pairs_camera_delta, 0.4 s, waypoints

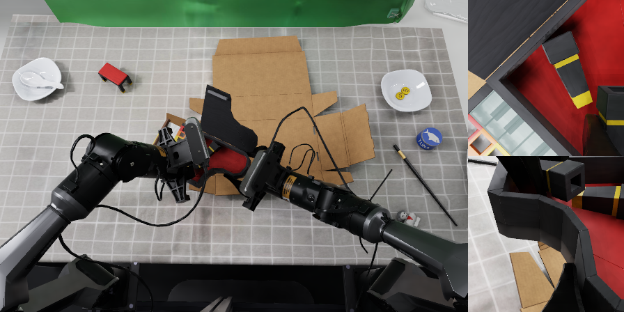R 6 18 733, -75 -29 59, 46 -88 15, 55. L -82 23 718, 42 10 90, 28 93 -24, 13. Camera 856, -2 -34 -94

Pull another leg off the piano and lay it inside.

R: position x=+0 y=+0 z=+0 grip=-15 | L: position x=+1 y=+5 z=+8 rotation rx=+0.8 ry=-0.6 rz=+0.8 grip=-13
